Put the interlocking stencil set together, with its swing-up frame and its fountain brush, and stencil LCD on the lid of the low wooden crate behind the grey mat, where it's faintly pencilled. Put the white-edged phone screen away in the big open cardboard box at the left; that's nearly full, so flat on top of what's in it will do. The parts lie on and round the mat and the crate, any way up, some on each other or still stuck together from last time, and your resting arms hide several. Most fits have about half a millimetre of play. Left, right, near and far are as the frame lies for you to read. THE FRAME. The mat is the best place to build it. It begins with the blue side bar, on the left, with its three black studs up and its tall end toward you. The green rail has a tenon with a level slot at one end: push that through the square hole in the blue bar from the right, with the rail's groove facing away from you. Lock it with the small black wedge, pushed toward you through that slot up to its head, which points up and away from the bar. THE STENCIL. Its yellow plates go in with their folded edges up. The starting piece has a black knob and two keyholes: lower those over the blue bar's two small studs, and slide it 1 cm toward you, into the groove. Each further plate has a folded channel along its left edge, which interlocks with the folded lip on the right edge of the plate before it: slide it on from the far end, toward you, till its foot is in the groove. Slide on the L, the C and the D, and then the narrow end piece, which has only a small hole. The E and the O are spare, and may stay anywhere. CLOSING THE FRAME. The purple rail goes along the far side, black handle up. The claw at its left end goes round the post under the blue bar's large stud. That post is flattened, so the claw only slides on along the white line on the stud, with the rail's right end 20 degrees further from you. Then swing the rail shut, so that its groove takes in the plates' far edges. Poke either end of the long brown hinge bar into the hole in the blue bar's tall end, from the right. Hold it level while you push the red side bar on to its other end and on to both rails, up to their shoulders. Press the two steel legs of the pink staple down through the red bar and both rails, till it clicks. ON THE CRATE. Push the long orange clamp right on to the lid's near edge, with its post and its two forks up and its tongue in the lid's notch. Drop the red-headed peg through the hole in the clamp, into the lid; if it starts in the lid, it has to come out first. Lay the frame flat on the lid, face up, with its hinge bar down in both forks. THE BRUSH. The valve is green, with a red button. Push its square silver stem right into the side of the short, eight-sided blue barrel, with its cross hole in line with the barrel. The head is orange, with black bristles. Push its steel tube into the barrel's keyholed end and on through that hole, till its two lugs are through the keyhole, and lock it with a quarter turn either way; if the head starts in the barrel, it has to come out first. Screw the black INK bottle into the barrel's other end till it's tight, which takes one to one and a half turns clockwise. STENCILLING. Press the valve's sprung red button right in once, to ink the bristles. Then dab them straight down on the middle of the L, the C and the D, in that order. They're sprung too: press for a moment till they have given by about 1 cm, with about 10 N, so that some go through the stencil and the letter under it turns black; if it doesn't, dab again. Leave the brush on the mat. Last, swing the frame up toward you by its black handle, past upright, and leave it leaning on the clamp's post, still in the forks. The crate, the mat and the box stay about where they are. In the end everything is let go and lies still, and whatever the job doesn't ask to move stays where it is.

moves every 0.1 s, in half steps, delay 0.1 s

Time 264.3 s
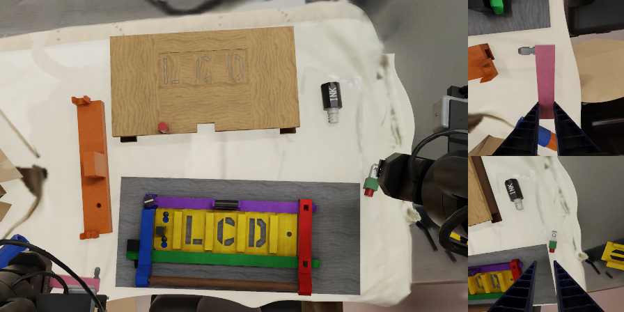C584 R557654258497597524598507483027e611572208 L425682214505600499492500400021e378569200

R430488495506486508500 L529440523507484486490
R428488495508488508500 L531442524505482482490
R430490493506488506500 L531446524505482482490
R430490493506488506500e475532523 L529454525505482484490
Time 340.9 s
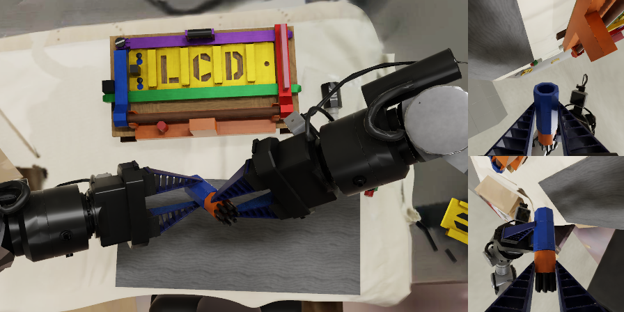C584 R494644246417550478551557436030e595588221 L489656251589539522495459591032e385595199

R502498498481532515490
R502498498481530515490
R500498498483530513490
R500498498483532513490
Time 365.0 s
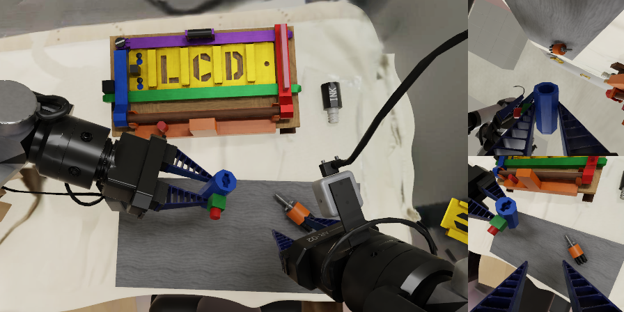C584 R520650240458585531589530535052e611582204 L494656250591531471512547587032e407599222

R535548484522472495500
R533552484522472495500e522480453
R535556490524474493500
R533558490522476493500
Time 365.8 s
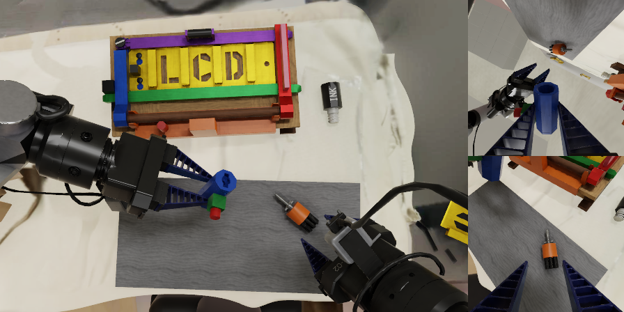C584 R532668237452577543572506569052e617580187 L494656250591531471512547587032e407599222

R506518500508490498500
R510522498508492498500
R506518498506494498500
R504516498506494498500
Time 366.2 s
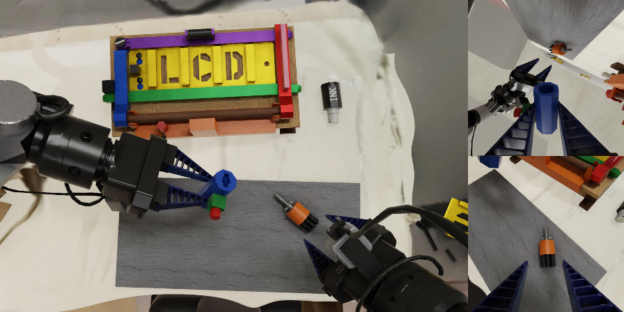C584 R533672237451575544568502573052e617581185 L494656250591531471512547587032e407599222

R504514498506494498500
R506514496506496498500
R504514498506494498500
R502508500
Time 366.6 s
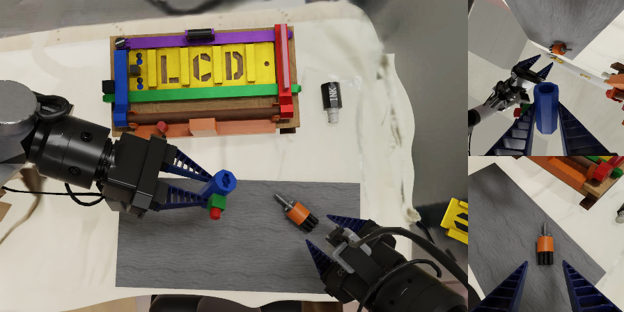C584 R534675237450574546565497576052e617583183 L494656250591531471512547587032e407599222

hold
hold
hold
R488514507
R479526515500500502500
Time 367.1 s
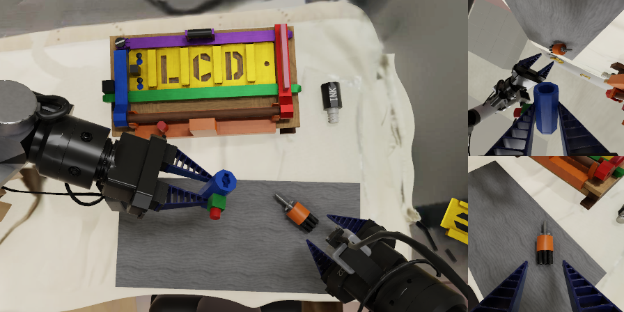C584 R534676237450574546564496577052e617584183 L494656250591531471512547587032e407599222

R481524515
R487518513
R489516512
R492516510
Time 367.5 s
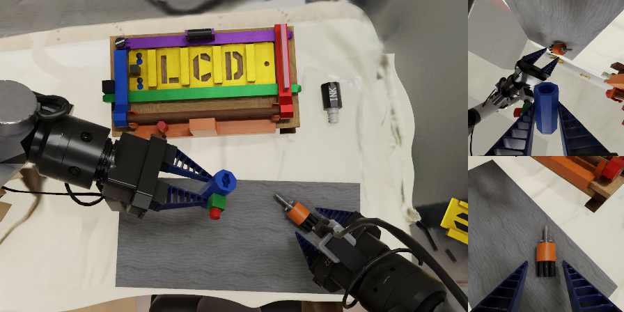C584 R530681240449573545564497577052e614590185 L494656250591531471512547587032e407599222

R494514508
R494512508
R494510508
R496506504
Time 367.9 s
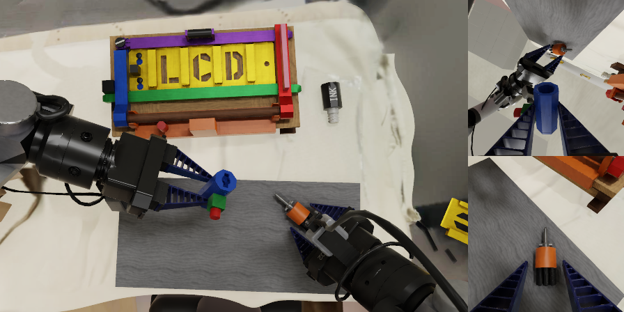C584 R529683242449573545564497577052e613593186 L494656250591531471512547587032e407599222

R496506504
R494508506
R496506504500502500460
R500502500500502500460
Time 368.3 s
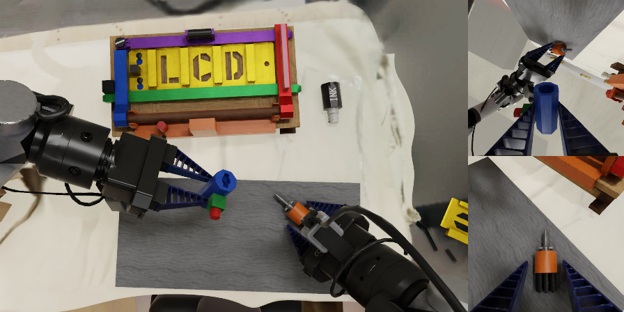C584 R528684243449573546564497577038e612594187 L494656250591531471512547587032e407599222

R502500500500500500462
R500500500500500500471
R500500500500500500471
R500500500500500500471
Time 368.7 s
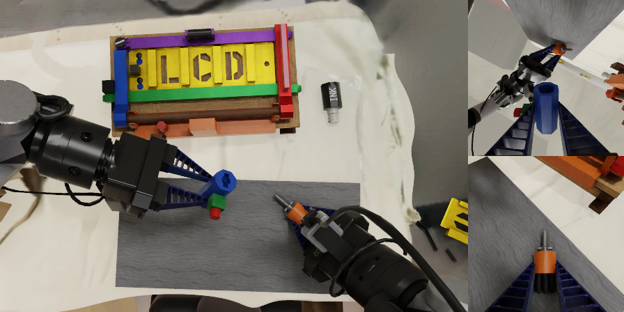C584 R528684243449573546565497576030e612593187 L494656250591531471512547587032e407599222

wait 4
R500466500
R500432500
R492398508500498506490
R486384509498496510490
R483378515496494510490
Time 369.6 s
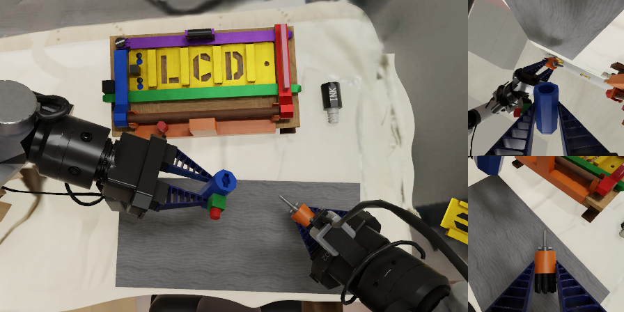C584 R528667243447573544564501577030e616581190 L494656250591531471512547587032e407599222

R479378515495494512490
R479378519495494514490
R477380519493492516490
R473398529489490521490
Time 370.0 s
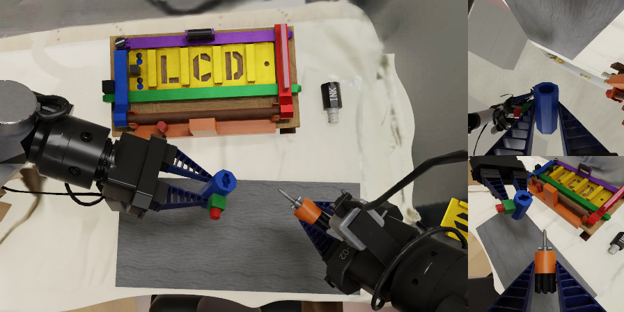C584 R524646245440571537561511578030e618564194 L494656250591531471512547587032e407599222

R468418535485490527490
R466448542480490531490
R458462550476490535490e488540541
R449474556472486541490e481572553
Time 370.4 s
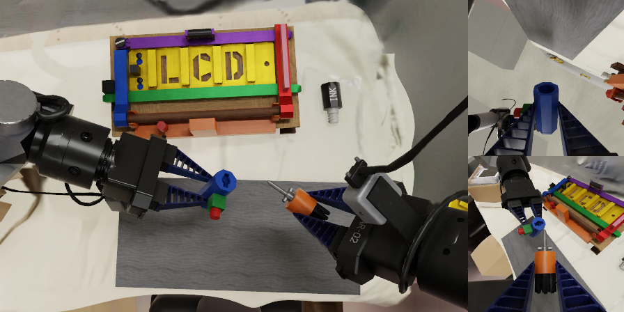C584 R519635248428565525553527580030e616558197 L494656250591531471512547587032e407599222

R449480556470486541490e473592559
R451492554470486541490e463604560
R463506552474488531490
R485510527485494513490
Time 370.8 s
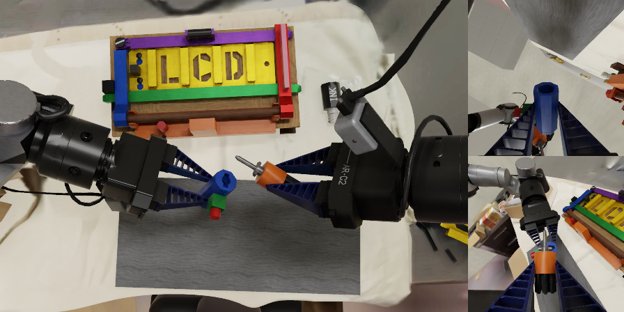C584 R509633256412547504533555577030e611573207 L494656250591531471512547587032e407599222

R487496525487496511490
R481486521485492513490
R479486525485492513490
R489490518492496510490
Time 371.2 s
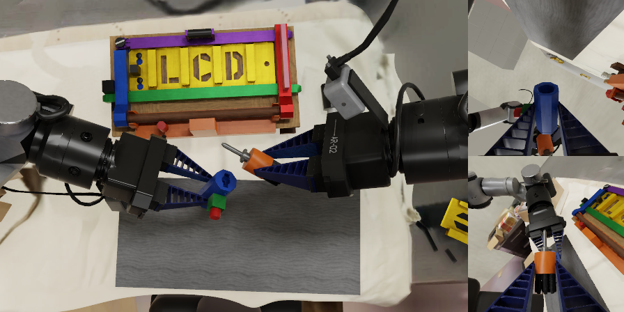C584 R505632260408538494523566571030e604582214 L494656250591531471512547587032e407599222

R498496510456516500490
R500500504414532494490
R500502500402536491490
R500502500402536489490
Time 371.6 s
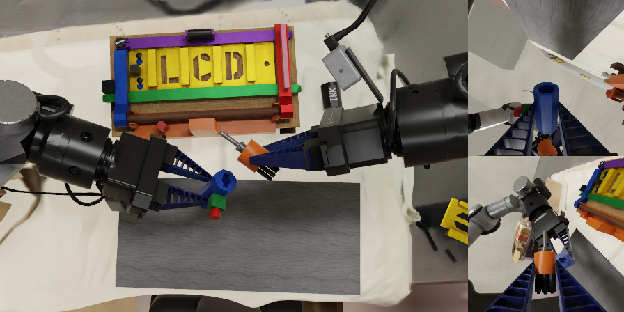C584 R504631262407535492531590532030e601583218 L494656250591531471512547587032e407599222

R502500500402538491490
R502502502402538491490e498502500
R502504502402536489490e500504500
R500500500404536491490
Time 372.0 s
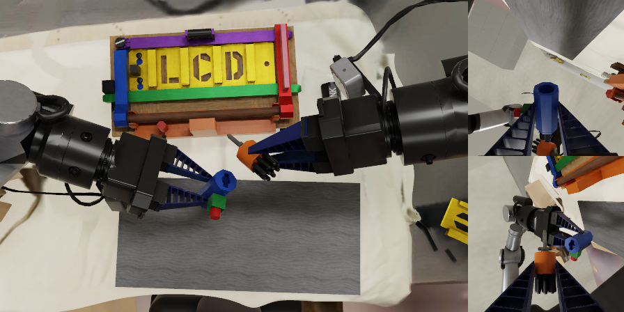C584 R504631262407536492535581453030e600581220 L494656250591531471512547587032e407599222

R500500500402538491490
R502502500402538491490
R500502498404536491490
R500502498404536491490e511502486
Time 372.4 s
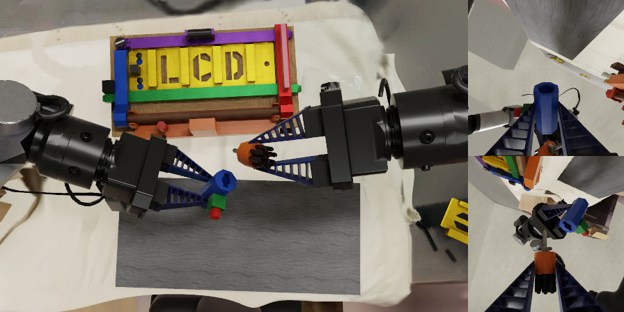C584 R504631263407535492517523404030e601580219 L494656250591531471512547587032e407599222

R500500498402536491490e513506483
R500498498400538491490
R496504496446522495490
R492510492490504500490
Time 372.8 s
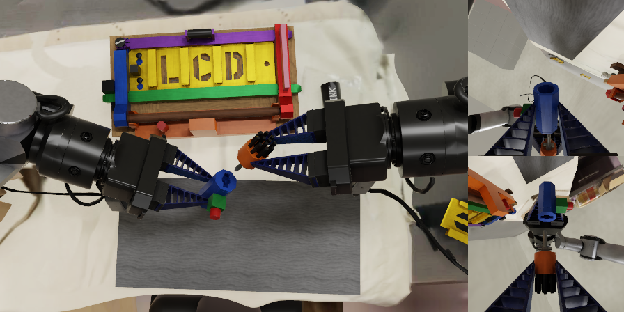C584 R504632263407536492491456411030e602579218 L494656250591531471512547587032e407599222

R492512492e501526488
R492512494e501530486
R492508496
R492508496
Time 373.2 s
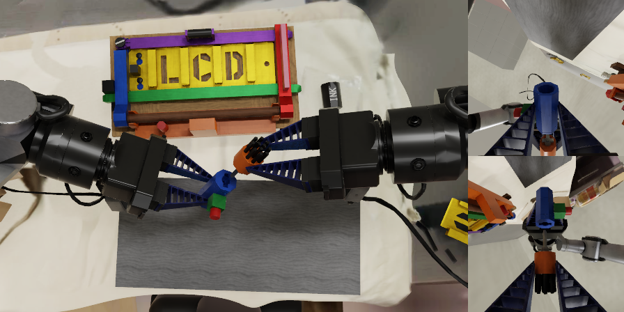C584 R503634261407536492490454412030e602582216 L494656250591531471512547587032e407599222

R496508496
R498504498
hold
hold
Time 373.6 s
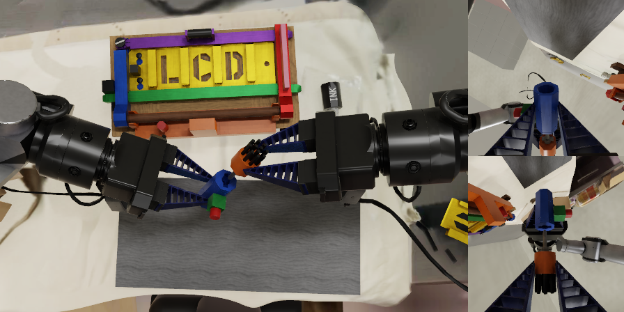C584 R502635260407536492490454412030e602584216 L494656250591531471512547587032e407599222

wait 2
R496504498
R494510496502502502490
R494510494
R492508492
R492506494e500518490
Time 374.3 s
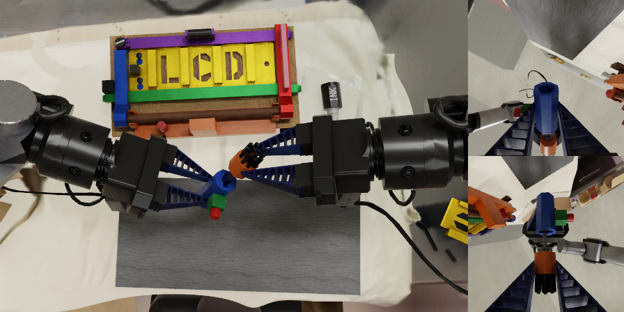C584 R501637260407535493489454412030e602585215 L494656250591531471512547587032e407599222

R494506494e500520490
R494504494
R492508494
R492508494
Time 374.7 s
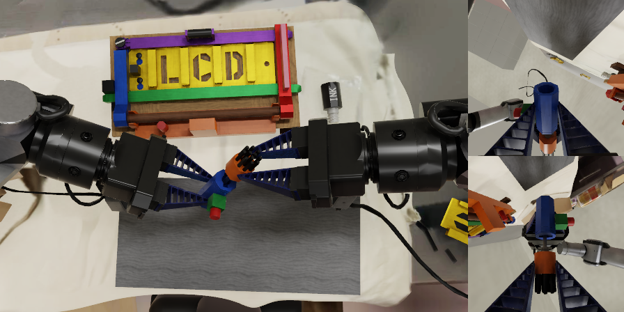C584 R500639259407535493490454412030e602588214 L494656250591531471512547587032e407599222

R494510494
R494512494
R494510496
R494510496
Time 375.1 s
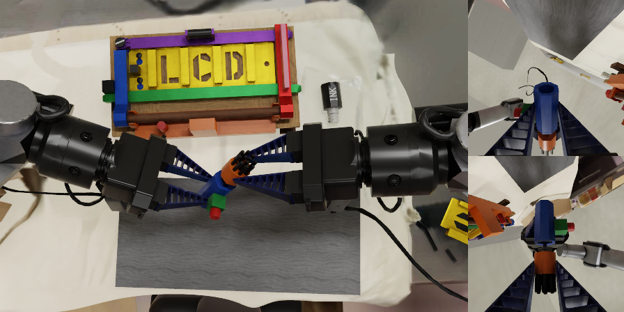C584 R499641258407535493490454412030e601590214 L494656250591531471512547587032e407599222

R494510494
R494510496
R494510496
R494512494
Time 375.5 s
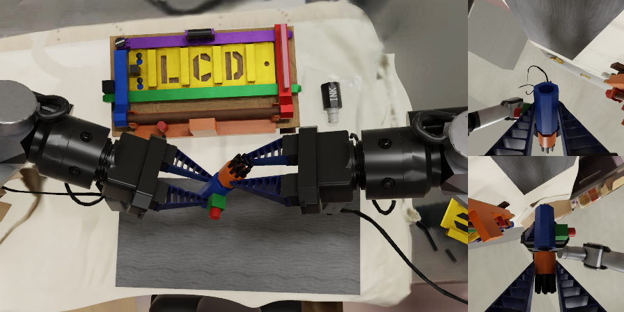C584 R498643257407535493490454412030e600591214 L494656250591531471512547587032e407599222

R494510496
R498504498
hold
hold
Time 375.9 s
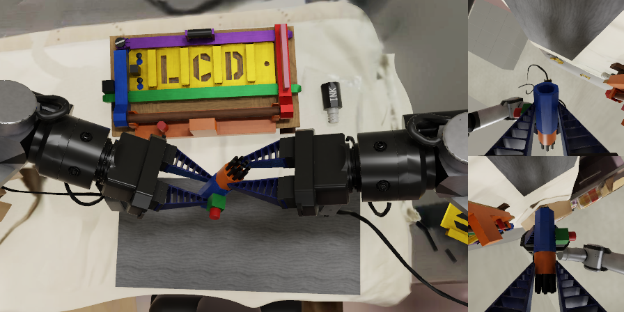C584 R497644256406535493490454412030e601591213 L494656250591531471512547587032e405598222

hold
R500502498494512494490 L502500500506488506490
R500502498487526487490 L502500502511474513490
R496498490485528487490 L502496492513472513490
R496498490485526487490 L502496492515474513490
R496498490485526487490 L502496492516474511490
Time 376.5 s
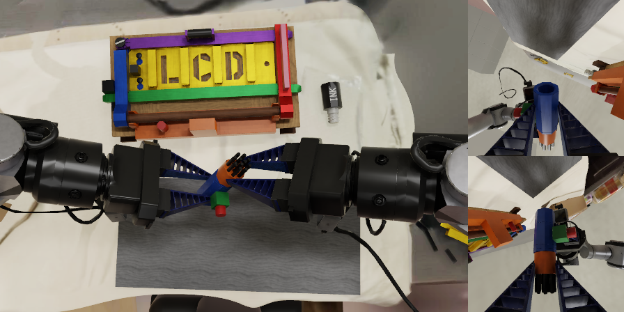C584 R498645257411544509467448422030e606585211 L494657252590542493489538592032e394592215

R498498492487526487490 L500496494514472511490
R498498490487526487490 L500496494513472513490
R498498490485526487490 L502496496513472513490
R498500490485526487490 L502498494513472513490
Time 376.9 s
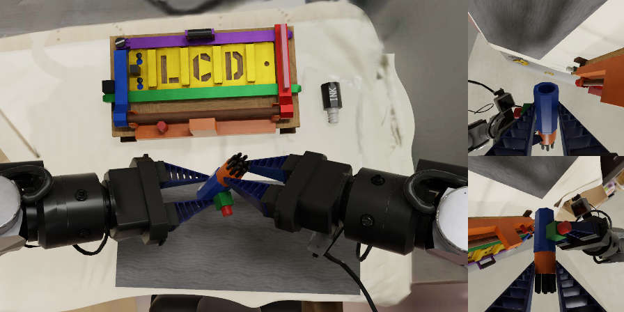C584 R498645258417552521449445435030e607576212 L494657252586549515469527591032e387588209

R496500490485526485490 L500498494515472513490
R496498490485528485490 L500498496515472513490
R498498492485526485490 L500498498515472515490
R498500492490514494490 L500498496508484508490
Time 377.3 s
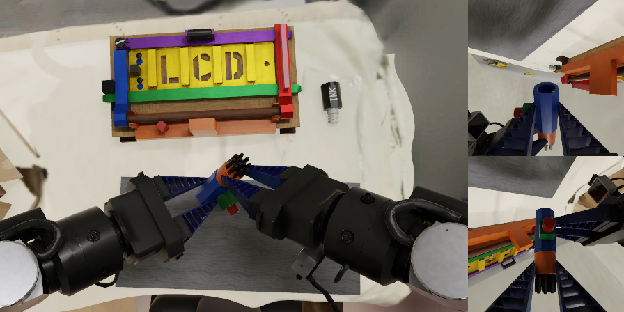C584 R498645257429563531430445454030e603564220 L494657252575554538447513584032e385586207

R496498494
R498500496e494492506
R498500496e494490508
R498500496
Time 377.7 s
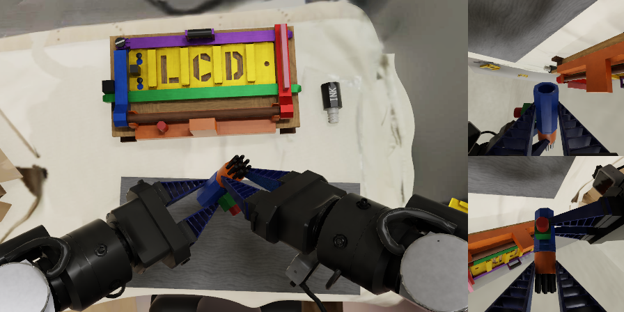C584 R498645257431565533428445458030e601561222 L494657251572555542444511582032e386586208

R498500496
R498500496
hold
R498500496500500500514
R498500496500500500512
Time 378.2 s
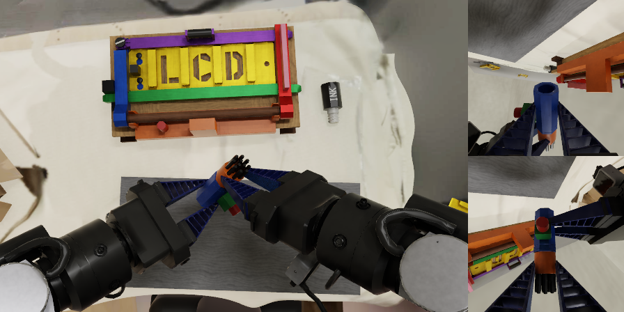C584 R498645257431565533428445458030e600561223 L494657251572555542444510582032e386586208

R498500496500498500510
R502498504
R502500506
R502500504
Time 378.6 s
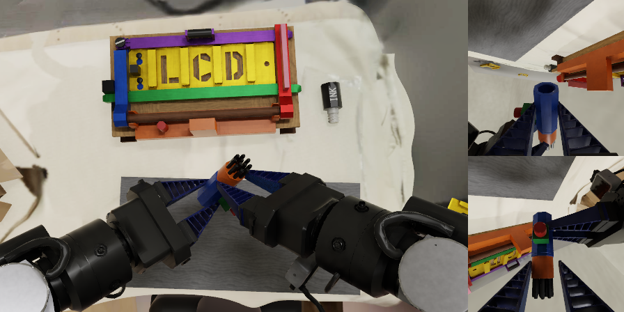C584 R497645256431565532428445458041e600561223 L494656252572555543444510582032e386586208

hold
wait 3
R524478491
R547456482
R554434501492502490514
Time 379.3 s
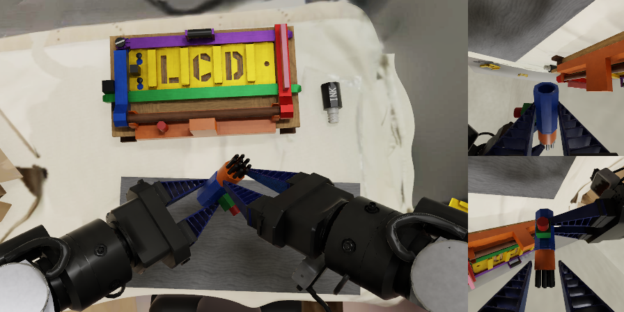C584 R501642256431565533428445458041e602558220 L494656252572555543444510582032e386586208

R528456507492502492514
R504474510502500496507
R500500494
R498500496
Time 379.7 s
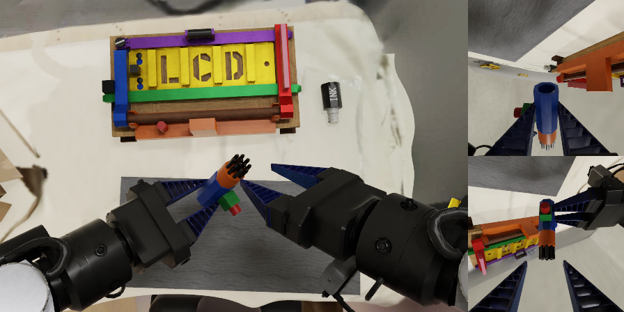C584 R506635256435569532425447461054e604546216 L494656252572555543444510582032e386586208

hold
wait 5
R500462500504500506500
R500462500504500506500
R500484500
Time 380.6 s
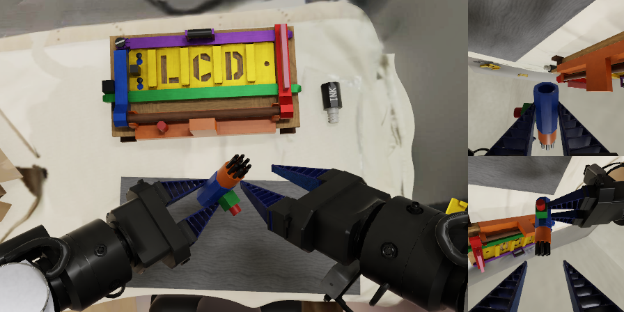C584 R506631256433567532426446460054e605545214 L494656252572555543444510582032e386586208

hold
hold
hold
R511498513494492506500
R525498525488484509500
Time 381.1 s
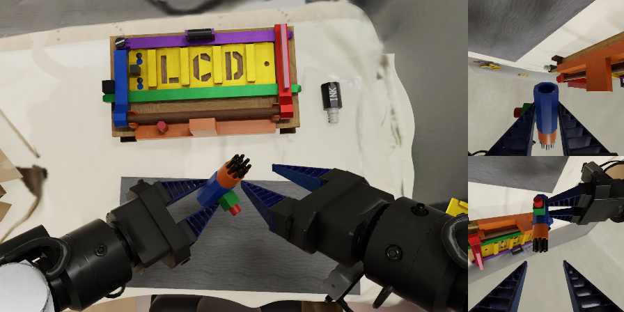C584 R506630255432566530428444459054e605544213 L494656252572555543444510582032e386586208

R540500544488484507500
R540502542488484507500
R538504542488484507500
R536502540488482509500
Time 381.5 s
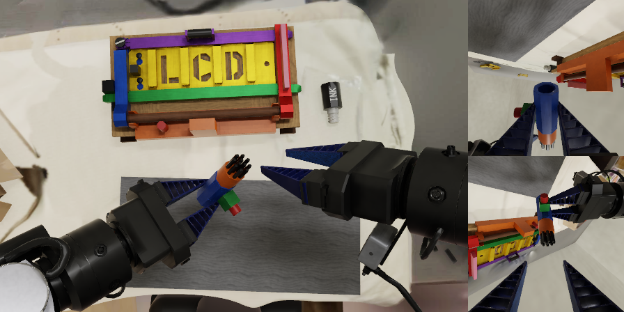C584 R512630261424564513438435456054e606545213 L494656252572555543444510582032e386586208

R540514544486488501500e491536526
R544528548484494491500e482532531
R538540544487500477500
R536550542492508468500
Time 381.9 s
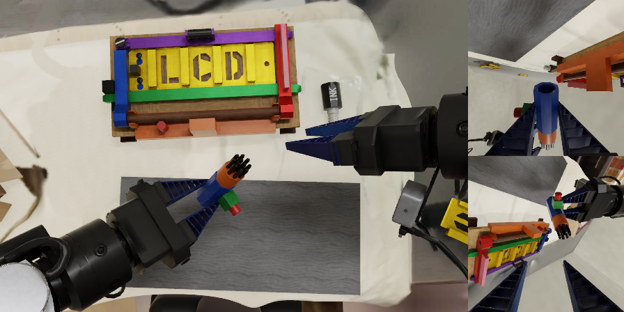C584 R520634268425566499440432459054e603550219 L494656252572555543444510582032e386586208

R532552536492510464500
R534556536492510464500e464498532
R534552536494510464500e464504532
R532552536494510466500
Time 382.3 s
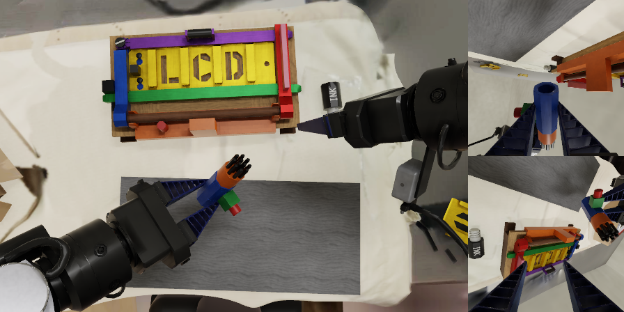C584 R527646275445584499421447469054e594548226 L494656252572555543444510582032e386586208

R530552535496510466500
R534554536496512464500
R532552534496512466500
R532552534496512466500
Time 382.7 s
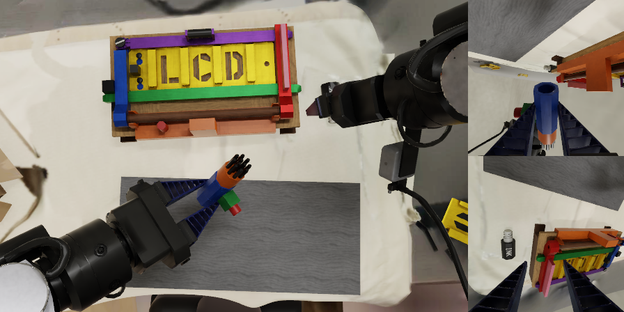C584 R534657282468595499408469478054e585550233 L494656252572555543444510582032e386586208

R531550530498512468500
R525542525499508474500
R523534521499508478500
R513518513499506488500
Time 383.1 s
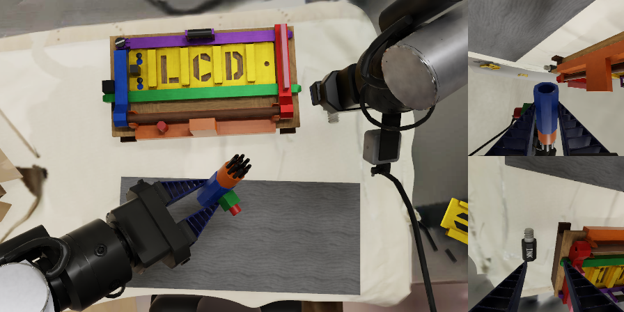C584 R540667288491600498401491486054e574556238 L494656252572555543444510582032e386586208

R510514510498504490500
R512518511501504488500e492530506
R510518510501504488500e496534504
R506514506498504494500
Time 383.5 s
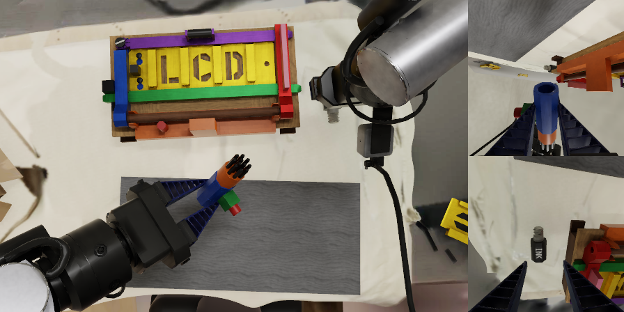C584 R542670290498600498401498488054e571559240 L494656252572555543444510582032e386586208

R504512508500504494500
R508512508500504492500
R510512506500502492500
R510512508500502492500e500532500
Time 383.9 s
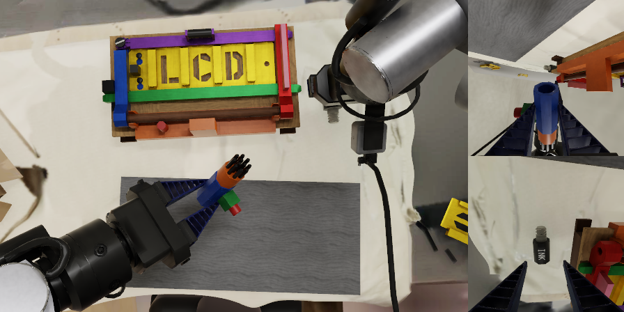C584 R543672291503600498400503491054e569563241 L494656252572555543444510582032e386586208

R508508504e506528498
R496504500
hold
hold
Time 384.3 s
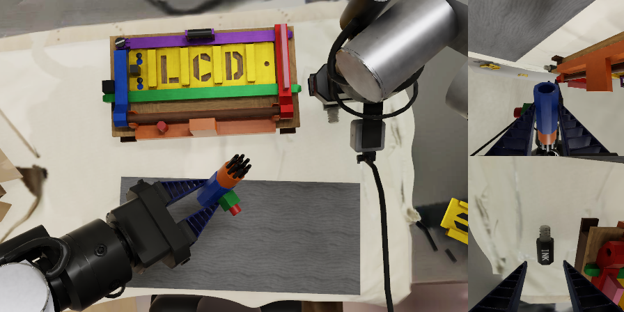C584 R544673292506600498401506492054e568567241 L494656252572555543444510582032e386586208

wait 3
R500520500
R500536500
R502534498502500502500
R504526502e510534492
R504524500e508536492
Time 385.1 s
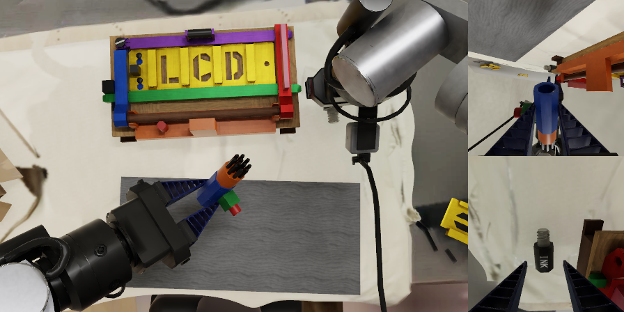C584 R544679292506600499401505491054e568571240 L494656252572555543444510582032e386586208

R498522496
R498516500
R500514502
R500514502
